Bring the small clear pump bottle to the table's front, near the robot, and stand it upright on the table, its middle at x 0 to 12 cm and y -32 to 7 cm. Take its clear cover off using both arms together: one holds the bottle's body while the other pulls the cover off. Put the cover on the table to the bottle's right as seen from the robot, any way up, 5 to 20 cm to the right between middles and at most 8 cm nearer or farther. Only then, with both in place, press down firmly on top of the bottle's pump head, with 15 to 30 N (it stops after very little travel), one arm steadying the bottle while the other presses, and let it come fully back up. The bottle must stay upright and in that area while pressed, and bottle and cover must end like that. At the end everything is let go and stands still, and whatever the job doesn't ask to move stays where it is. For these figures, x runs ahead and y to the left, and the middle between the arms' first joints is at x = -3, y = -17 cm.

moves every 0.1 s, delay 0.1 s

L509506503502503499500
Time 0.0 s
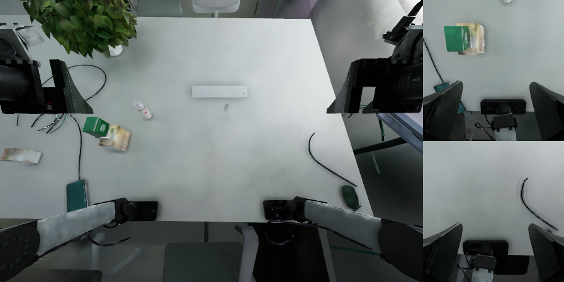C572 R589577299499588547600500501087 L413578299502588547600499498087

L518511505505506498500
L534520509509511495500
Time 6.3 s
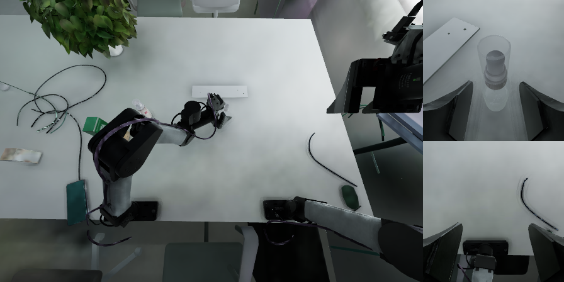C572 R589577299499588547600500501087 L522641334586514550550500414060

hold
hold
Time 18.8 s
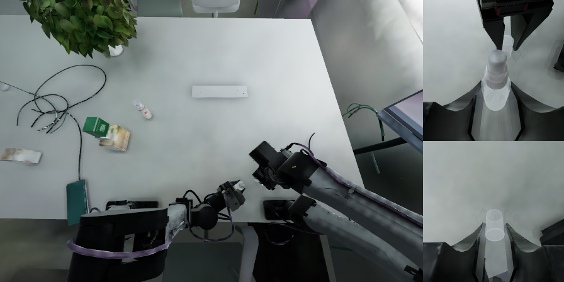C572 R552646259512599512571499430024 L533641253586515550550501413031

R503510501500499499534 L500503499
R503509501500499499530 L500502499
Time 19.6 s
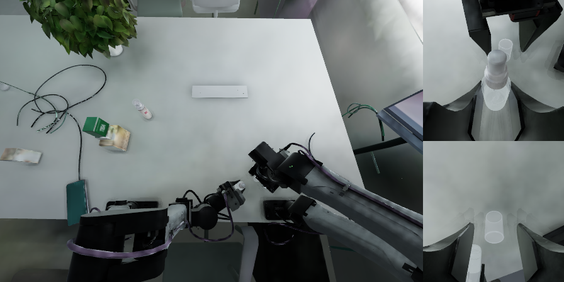C572 R552649259513599512572499430056 L533641253586515550550501413031

R510471490496500496500 L500502499
R507458493498500497500 L500502499
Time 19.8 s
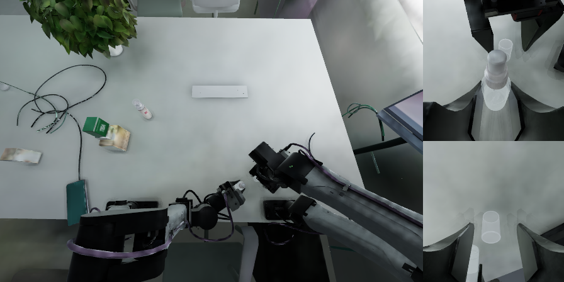C572 R554646258515598509572495431056 L533641253586515550550501413031

R503443498500500499489 L500503499
R505437497499500498489 L500502499
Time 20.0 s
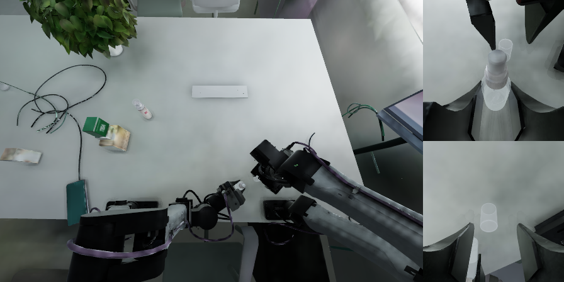C572 R553640259514599511572498431053 L533641253586515550550501413031

R500436492498500497473 L500502499
R495437488498500497480 L500503499
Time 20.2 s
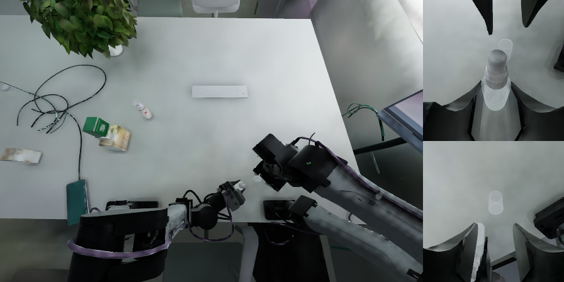C572 R551630261512599512572499431039 L533641253586515550550501413031

R479454483499501498475 L500502499
R466471482499502498486 L500502499
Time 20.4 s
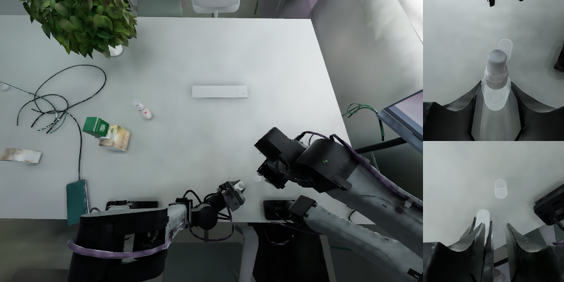C572 R547621260510598514574502433022 L533641253586515550550501413031

R459490481499504498478 L500503499
R456498484500507500486 L500502499
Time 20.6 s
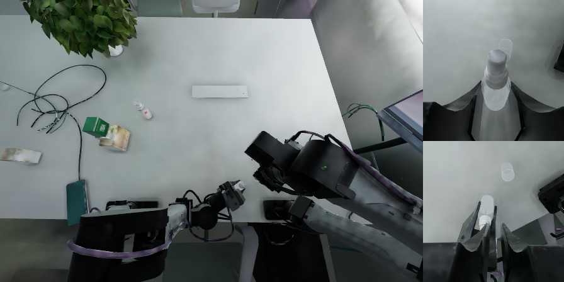C572 R538621256512598513576499435003 L533641253586515550550501413031

R468503489502508503500 L500502499
R478505495503508505500 L500503499
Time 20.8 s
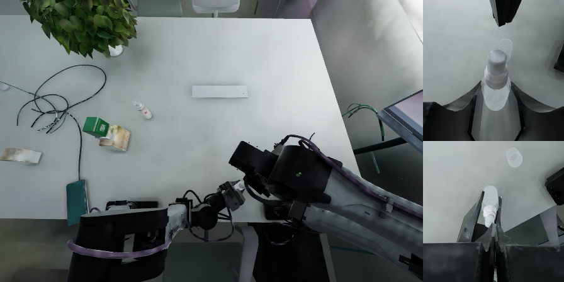C572 R535622254513598512576498435000 L533641253586515550550501413031

R490505499503507505500 L500502499
R499509497501505502500 L500502499
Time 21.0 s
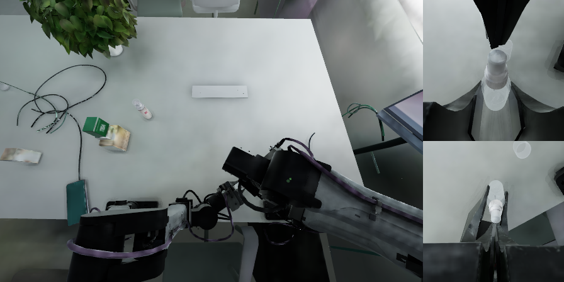C572 R533624254511598513573501432000 L533641253586515550550501413031

R501505496501503501500 L500503499
R500500496 L500502499
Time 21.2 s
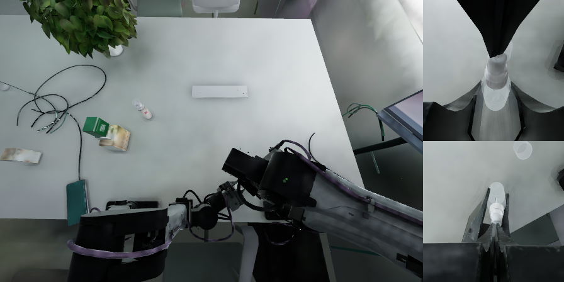C572 R533625254512598513572500431000 L533641253586515550550501413031

R498496497501502502500 L500502499
R499497498 L500503499
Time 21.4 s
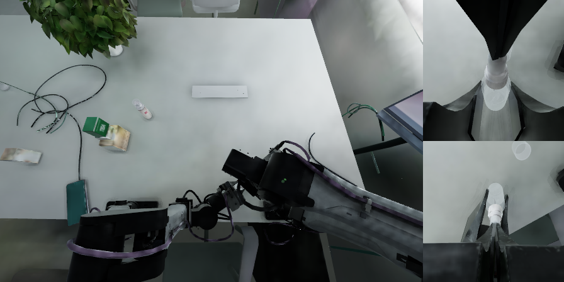C572 R533625254512598513572500431000 L533641253586515550550501413031

R499497498 L500502499
R499497498 L500502499
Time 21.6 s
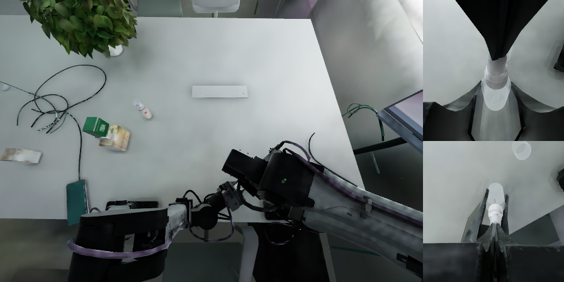C572 R533625254512598513572500431000 L533641253586515550550501413031

R499497498 L500502499
R500497498 L500503499
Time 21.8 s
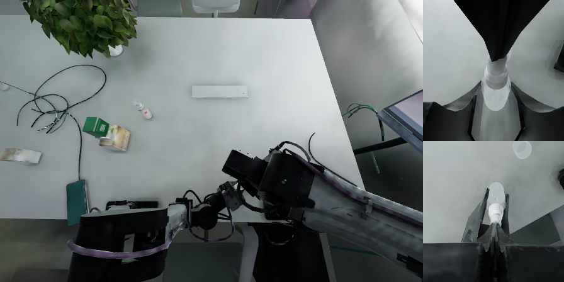C572 R533625253511598513572501430000 L533641253586515550550501413031

R501498499 L500502499
R501499499 L500502499
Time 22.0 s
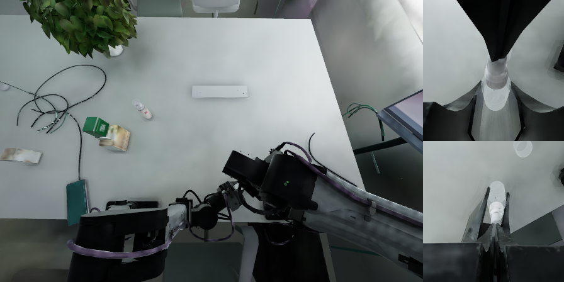C572 R533624253510598514571503430000 L533641253586515550550501413031

L500502499
L500502499
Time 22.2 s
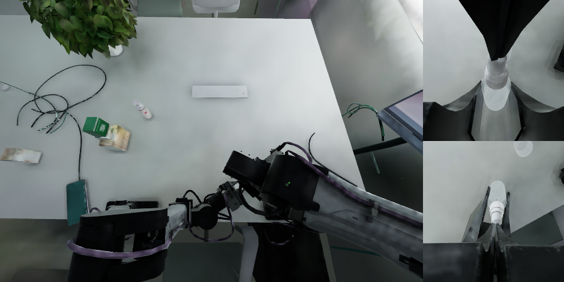C572 R533624253510598514571502430000 L533641253586515550550501413031

L500502499
L500502499
L500502499
L500502499
R503502499499500499500 L500502499
R505504500498501497500 L500503499
R505507500498501496500 L500502499
R504509500497501495500 L500502499
